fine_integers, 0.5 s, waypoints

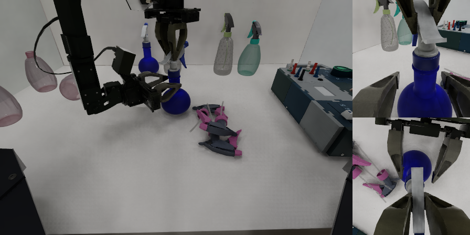R 341 6 166, -3 -1 -100, 74 68 -3, 12. L 338 9 88, 56 -83 -5, -83 -56 1, 55. Camera -116 -8 310, 80 1 -60, 1 -100 -1
34120,552,16590,-12543,-28591,377,1185,33783,946,8755,16768,-8855,15961,5543

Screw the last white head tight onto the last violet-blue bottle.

34314,1280,17401,-7607,-30417,26,6,33780,943,8750,16781,-8863,15958,5237
